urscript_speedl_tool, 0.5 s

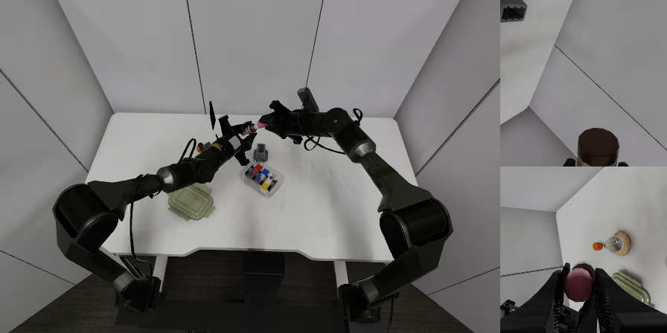R 46 603 550, -70 51 50, 52 84 -14, 20. L -5 637 554, 55 25 80, -41 -75 52, 26. Camera 910, 0 83 56, 100 0 0

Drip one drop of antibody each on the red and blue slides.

speedl(in_tool([-0.009, 0.000, 0.025, 0.00, 0.00, 0.00]), a=5) # right
rq_move(235) # right
speedl(in_tool([0.000, -0.001, 0.000, 0.01, -0.01, 0.02]), a=5) # left
rq_move(223) # left
